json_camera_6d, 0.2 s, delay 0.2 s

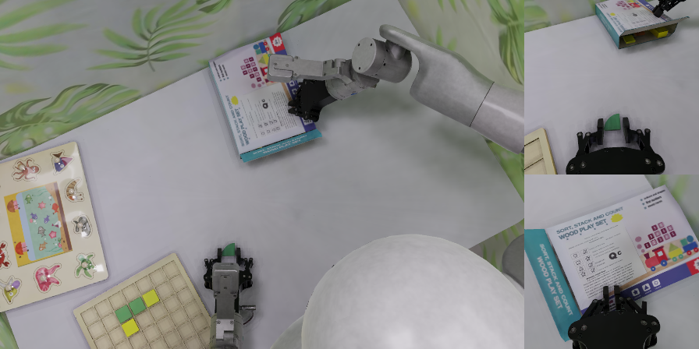R 66 -136 1146, -52 19 83, 1 -97 23, 8. L -64 159 1104, -2 -71 71, 100 -2 1, 29. Camera 1124, 0 -26 -97
{"right": {"position": [0.066, -0.136, 1.146], "rotation": [-0.856, -0.132, -0.500, 0.013, -0.972, 0.235], "gripper": 0.008}, "left": {"position": [-0.064, 0.159, 1.104], "rotation": [-0.012, -0.707, -0.707, 1.000, -0.022, 0.005], "gripper": 0.029}}

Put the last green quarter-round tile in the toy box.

{"right": {"position": [0.069, -0.128, 1.152], "rotation": [-0.863, -0.132, -0.488, 0.007, -0.968, 0.250], "gripper": 0.010}, "left": {"position": [-0.066, 0.158, 1.103], "rotation": [-0.009, -0.707, -0.707, 1.000, -0.015, 0.002], "gripper": 0.014}}
